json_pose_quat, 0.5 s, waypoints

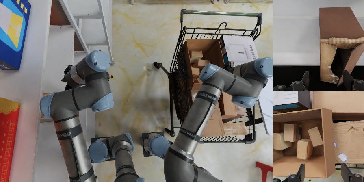R 330 -530 1049, 21 -6 -98, -97 10 -22, 63. L 312 273 1138, -1 64 -77, -100 -2 0, 60. Camera 74 3 1863, 26 -7 -96, -9 -99 5
{"right": {"position": [0.330, -0.530, 1.049], "rotation": [0.059, -0.665, 0.739, -0.093], "gripper": 0.063}, "left": {"position": [0.312, 0.273, 1.138], "rotation": [0.239, -0.670, 0.659, 0.244], "gripper": 0.060}}

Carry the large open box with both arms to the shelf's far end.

{"right": {"position": [0.329, -0.532, 1.003], "rotation": [-0.066, -0.864, 0.492, -0.084]}}
